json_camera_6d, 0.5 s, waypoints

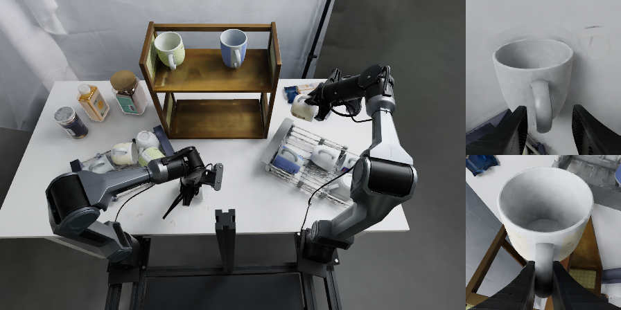R 245 -174 832, -44 0 90, -39 90 -19, 13. L -130 95 853, -12 34 93, -14 92 -36, 36. Camera 900, 0 -49 -87
{"right": {"position": [0.245, -0.174, 0.832], "rotation": [0.812, 0.428, 0.397, -0.386, 0.904, -0.185], "gripper": 0.013}, "left": {"position": [-0.130, 0.095, 0.853], "rotation": [0.983, 0.172, 0.067, -0.137, 0.923, -0.359], "gripper": 0.036}}

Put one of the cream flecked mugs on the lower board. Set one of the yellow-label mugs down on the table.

{"right": {"position": [0.245, -0.174, 0.832], "rotation": [0.813, 0.427, 0.395, -0.385, 0.904, -0.185], "gripper": 0.000}, "left": {"position": [-0.131, 0.094, 0.870], "rotation": [0.988, 0.132, 0.081, -0.113, 0.973, -0.201], "gripper": 0.036}}
